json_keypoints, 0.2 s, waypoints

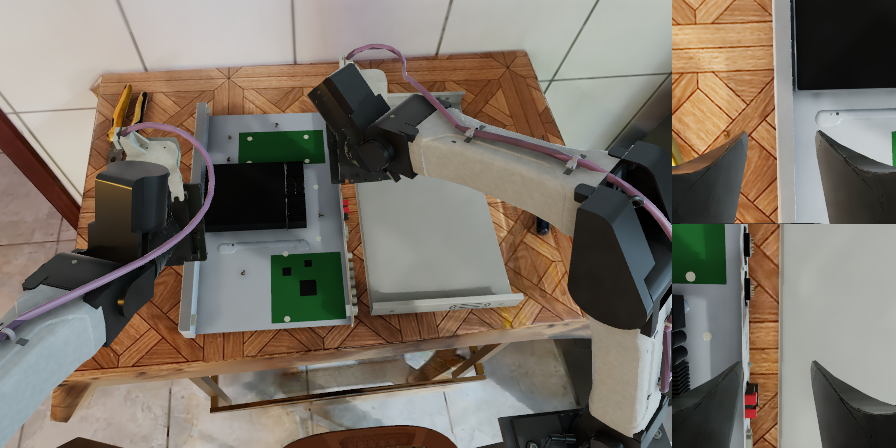R 423 -35 83, 63 -3 -78, 0 -100 4, 51. L 319 237 105, 76 -3 -65, -5 -100 0, 51. Camera -15 72 704, 48 -9 -87, -10 -99 4
{"right": {"points": [347.4, -31.8, 176.5, 422.9, 0.0, 81.9, 422.7, -70.7, 84.5]}, "left": {"points": [227.9, 240.8, 183.0, 317.3, 201.5, 104.9, 320.6, 272.1, 105.0]}}

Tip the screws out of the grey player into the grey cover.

{"right": {"points": [357.3, -12.2, 179.6, 439.5, 18.7, 90.8, 437.2, -51.1, 91.8]}, "left": {"points": [227.9, 235.1, 173.5, 319.7, 198.4, 97.1, 321.2, 268.3, 97.2]}}
